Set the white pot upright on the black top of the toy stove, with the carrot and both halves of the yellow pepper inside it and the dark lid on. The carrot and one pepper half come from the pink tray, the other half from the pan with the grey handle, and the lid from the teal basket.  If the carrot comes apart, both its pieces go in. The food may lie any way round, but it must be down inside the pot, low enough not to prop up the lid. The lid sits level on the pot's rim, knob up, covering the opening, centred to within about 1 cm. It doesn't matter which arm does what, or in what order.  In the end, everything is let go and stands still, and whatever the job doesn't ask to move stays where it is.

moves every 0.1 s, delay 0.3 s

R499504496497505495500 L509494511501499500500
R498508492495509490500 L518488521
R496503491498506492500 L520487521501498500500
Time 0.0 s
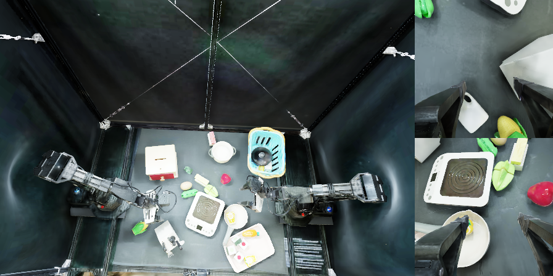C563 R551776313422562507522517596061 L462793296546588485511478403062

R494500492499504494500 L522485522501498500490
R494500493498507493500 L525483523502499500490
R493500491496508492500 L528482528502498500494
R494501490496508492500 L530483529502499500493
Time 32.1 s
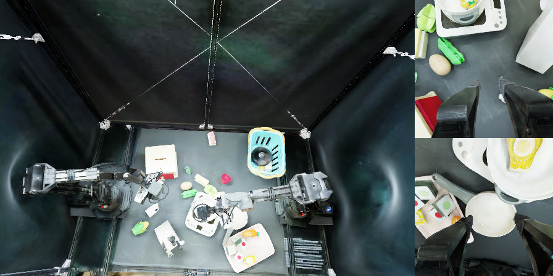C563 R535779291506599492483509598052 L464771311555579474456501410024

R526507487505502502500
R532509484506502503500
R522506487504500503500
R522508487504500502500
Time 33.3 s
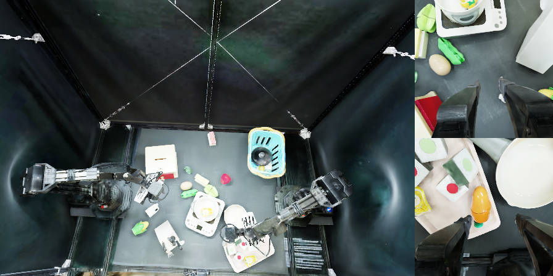C563 R563788276502599510489490599054 L464771311555579474456501410024

R506504497
R505503498502500501500
R506504498
R506504497
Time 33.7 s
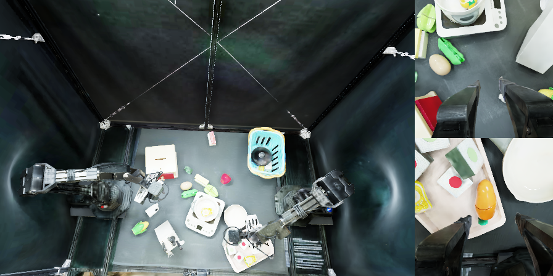C563 R566790275502599512490488599054 L464771311555579474456501410024

R503502498
hold
hold
hold
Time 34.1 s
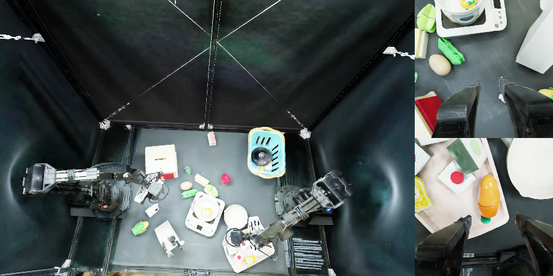C563 R568792274502599513490487599054 L464771311555579474456501410024

hold
hold
hold
hold
hold
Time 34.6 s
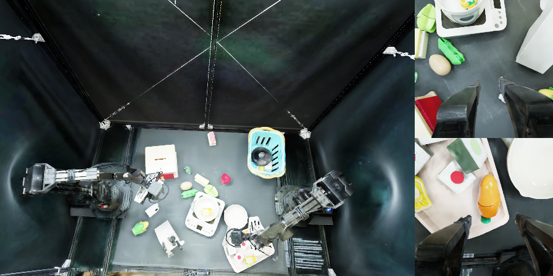C563 R568792274501599514490487599054 L464771311555579474456501410024

R501513500501497500500
R502525500501494500500
R501530501501495500500
R501528502501497499500
R500522503
R501518503
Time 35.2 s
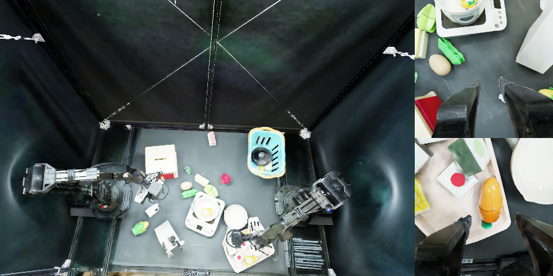C563 R568796274499599514487486598054 L464771311555579474456501410024

R501514503
R500510503
R500506503500500499493
R500505503500500499493
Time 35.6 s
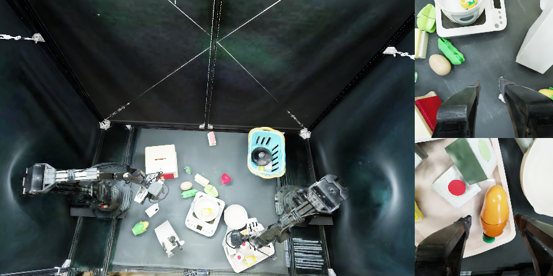C563 R569803274499599514485486598054 L464771311555579474456501410024

R501504503501500499486
R501503503501501499486
R501503503501501499486
R500503503501501499486
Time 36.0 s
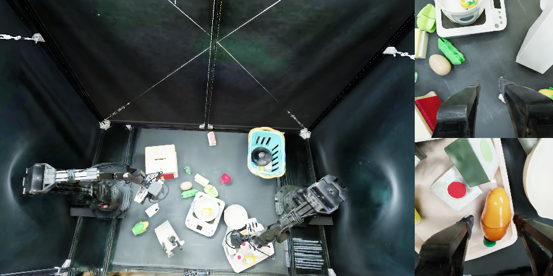C563 R569804274499599513484486598047 L464771311555579474456501410024

R500503503501500499486
R501503502501500499493
R500503502500501499493
R500485500501501499493
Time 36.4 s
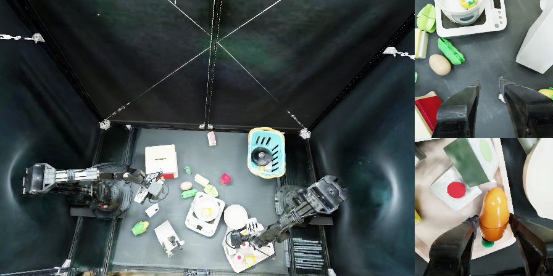C563 R569804274499599514484486598036 L464771311555579474456501410024

R500467499
R489448502
R477438505
R470442510
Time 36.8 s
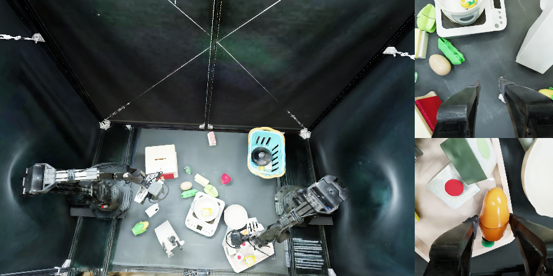C563 R569802275501599515485485598036 L464771311555579474456501410024

R469448514
R479466508
R488480502498500502490
R494489497498499502490
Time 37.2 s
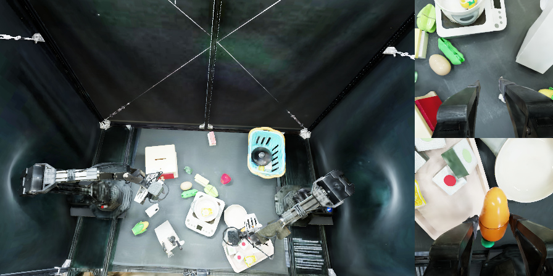C563 R563785278502599516484485598036 L464771311555579474456501410024

R495491496498499503490
R495493496498499502490
R495492496498500503490
R497494497
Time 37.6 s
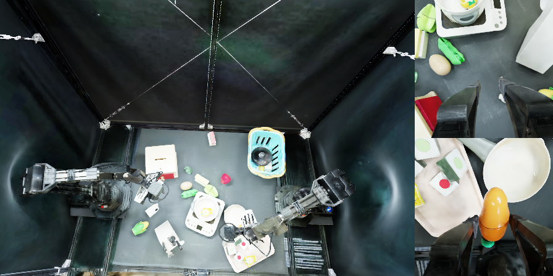C563 R560780280502599516485485598036 L464771311555579474456501410024

R498496498
R499498499
hold
hold
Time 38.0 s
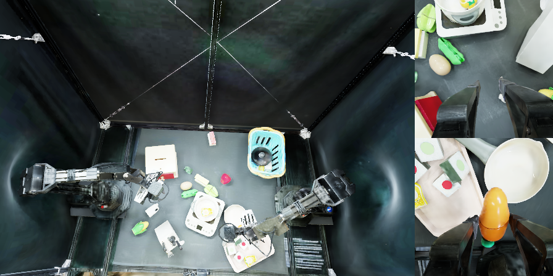C563 R559779279501599514485486598036 L464771311555579474456501410024

hold
R486498507500499500490
R473495513501498500490
R474498514
R472499517502500499490
R468498517503499499490
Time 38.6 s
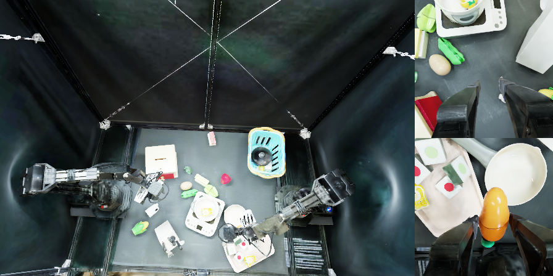C563 R556777279499599513483487598036 L464771311555579474456501410024

R465498520503499499490
R463498521
R463498521502499499490
R463497521503499499490
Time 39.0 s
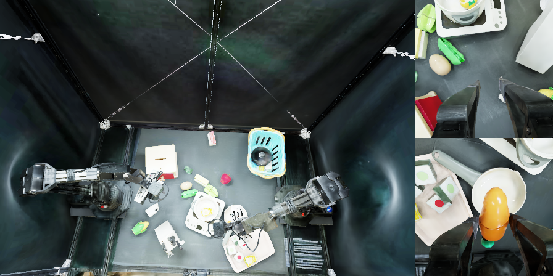C563 R546776285498599515482485597036 L464771311555579474456501410024

R464497521503498499490
R464497521502498499490
R463497521502499499490
R464502522502499499490
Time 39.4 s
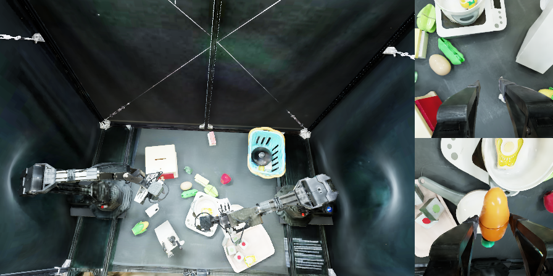C563 R532774291497599517480483596036 L464771311555579474456501410024

R464506522502499500490
R477507516
R488515512
R494524508
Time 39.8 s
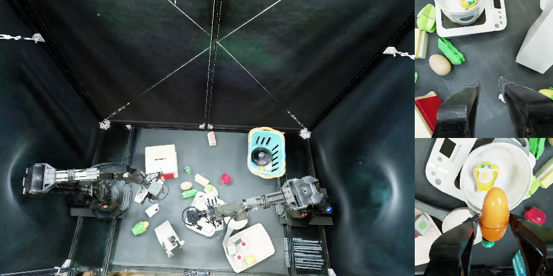C563 R519773298497598519477481596036 L464771311555579474456501410024

R497530509
R501532510
R503528509
R503524507
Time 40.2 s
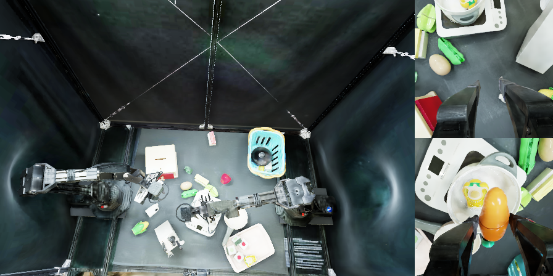C563 R514778301495598519478480595036 L464771311555579474456501410024

R503521506
R504518506
R504516506
R504513506
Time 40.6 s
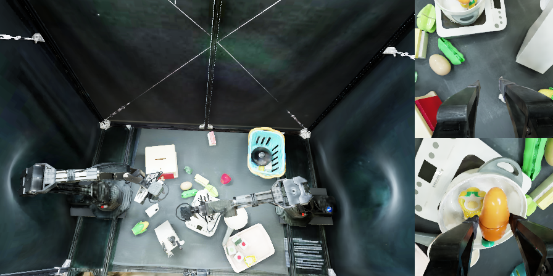C563 R513785303495598519477480595036 L464771311555579474456501410024

R504513505
R505514506
R505514505
R504511505
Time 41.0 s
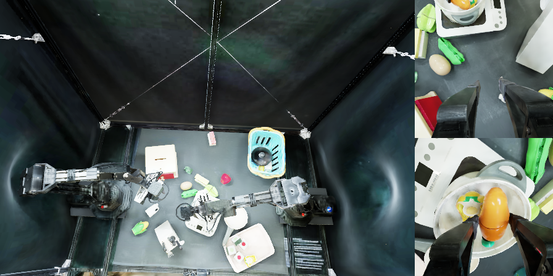C563 R513788304495598519477480595036 L464771311555579474456501410024

R504509504501500498514
R505506504501500498507
R505507504
R505506503
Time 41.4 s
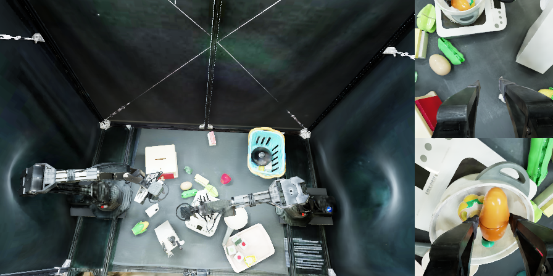C563 R513791304495598519477480595037 L464771311555579474456501410024

R505506503
R504505503
R502503502
R501502501
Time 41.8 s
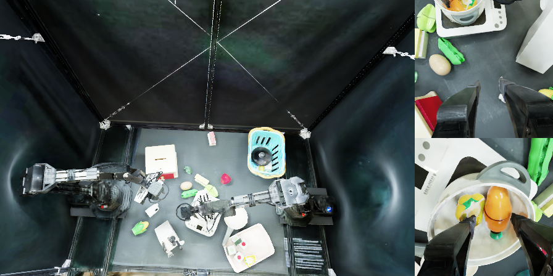C563 R513791304496598520477480595043 L464771311555579474456501410024

hold
hold
hold
hold
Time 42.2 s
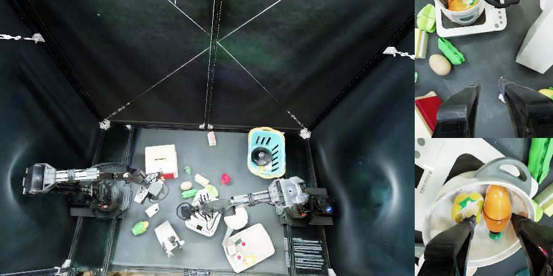C563 R514792305497598520477480595043 L464771311555579474456501410024

R501482496
R503464492
R511454478498499501500
R519450463496498502500
R524465457494497502509
R526480460494497502509
R528490465494498501505
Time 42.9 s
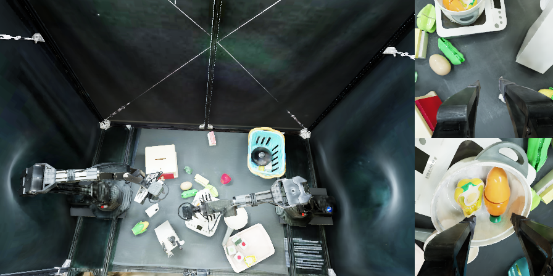C563 R517785303501598520477481595043 L464771311555579474456501410024

R520492475496499501500
R520493475496498501506
R523495472496498500506
R527495466495498500500
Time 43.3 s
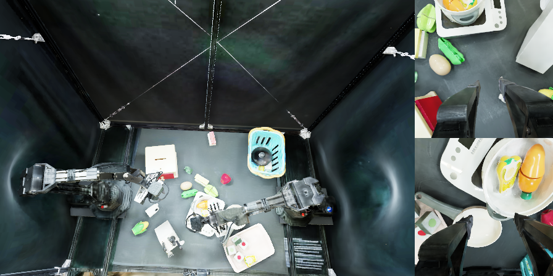C563 R526780290500599514474486596050 L464771311555579474456501410024

R520495473496498501500
R520497473495498501505
R523499472495498501505
R527501468494498500500
